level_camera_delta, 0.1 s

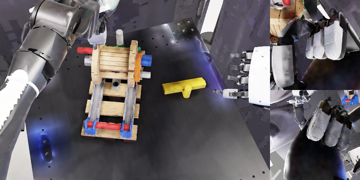R 206 537 288, -24 97 -7, 96 23 -15, 24, tips 33 95 71, 33 45 76, 25 75 6, 39 75 -6, 52 74 -22. L -79 557 451, 21 98 -2, 9 1 100, 0, tips 23 -80 64, 23 -53 66, 23 -72 9, 39 -70 -3, 56 -67 -12. Camera 698, 0 87 49, 100 0 0

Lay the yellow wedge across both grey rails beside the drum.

R500500500500500500506t500500500i500500500m500500500l500500500 L500488501501500500500t500500500m500500500
